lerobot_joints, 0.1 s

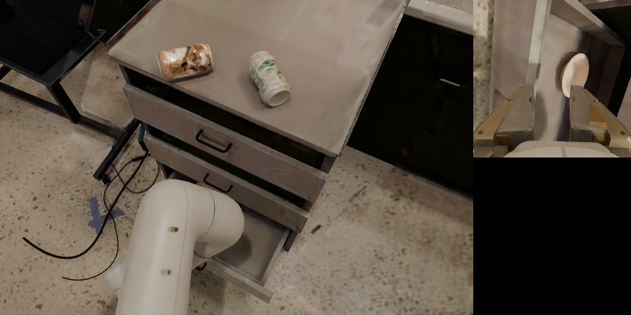R joints 21 74 52 118 -129 82 50, 473 127 235, 68 17 -71, 69 16 70, 39. Camera 279 -222 1330, 45 23 -86, 45 -89 0
{"j1.pos": 20.7, "j2.pos": 74.3, "j3.pos": 51.6, "j4.pos": 117.9, "j5.pos": -129.4, "j6.pos": 82.2, "j7.pos": 50.0, "grip.pos": 24}

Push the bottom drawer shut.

{"j1.pos": 21.3, "j2.pos": 75.9, "j3.pos": 52.8, "j4.pos": 119.3, "j5.pos": -130.2, "j6.pos": 85.5, "j7.pos": 50.7, "grip.pos": 25}
